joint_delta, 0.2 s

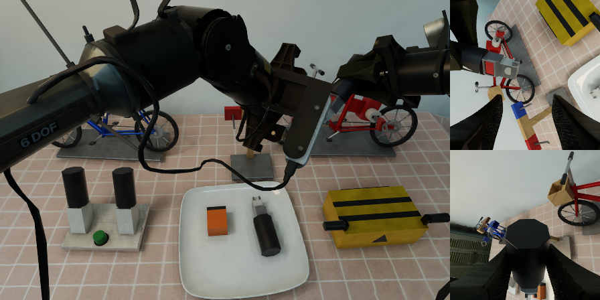R joints -6 90 -70 67 49 -28, 424 -185 282, 63 63 -46, 10 -64 -76, 36. L joints -42 105 -101 -10 46 88, 360 -80 261, 44 -55 -71, -62 39 -68, 52. Camera 15 16 541, 70 1 -72, 0 -100 -2

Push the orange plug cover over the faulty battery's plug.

R499500501493494501464 L486453592564436326507
